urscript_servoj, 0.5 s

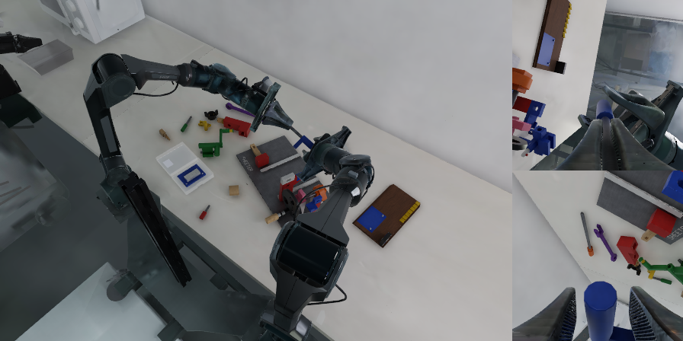R joints 11 92 -61 65 43 58, 363 -92 227, 41 69 -60, -88 14 -45, 38. L joints -14 101 -68 -86 52 11, 366 -1 255, 25 -91 -33, 25 -27 93, 8. Camera -153 -356 907, 44 39 -81, 67 -75 0
servoj([0.1895, 1.6001, -1.0572, 1.1284, 0.7464, 1.0058]) # right
rq_move(157) # right
servoj([-0.2503, 1.7645, -1.1949, -1.5008, 0.9087, 0.1984]) # left
rq_move(236) # left

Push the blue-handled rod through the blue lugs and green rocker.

servoj([0.1945, 1.6001, -1.0612, 1.1284, 0.7413, 1.0058]) # right
rq_move(255) # right
rq_move(255) # left
